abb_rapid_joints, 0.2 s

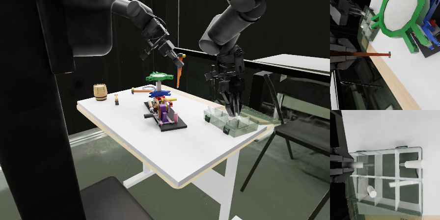R joints 115 -137 -78 -98 -10 74 46, 383 -304 81, -6 -29 -96, 98 -21 0, 14. L joints 106 132 81 -113 -98 -31 -20, 426 43 205, 42 -52 -75, 78 62 0, 8. Camera -279 -695 402, 59 71 -40, 77 -64 0
T_ROB_R: MoveAbsJ [114.8,-137.4,-78.0,-98.0,-10.0,73.9,46.4], vmax, fine, tool0;
T_ROB_R: g_MoveTo 13.7;
T_ROB_L: MoveAbsJ [106.3,131.6,81.2,-113.3,-98.0,-31.1,-19.9], vmax, fine, tool0;
T_ROB_L: g_MoveTo 8.1;

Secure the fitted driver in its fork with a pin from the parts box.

T_ROB_R: MoveAbsJ [112.3,-135.6,-77.2,-101.9,-10.0,75.8,48.0], vmax, fine, tool0;
T_ROB_R: g_MoveTo 0.0;
T_ROB_L: MoveAbsJ [109.7,131.7,80.4,-117.4,-99.9,-27.4,-24.2], vmax, fine, tool0;
T_ROB_L: g_MoveTo 0.0;
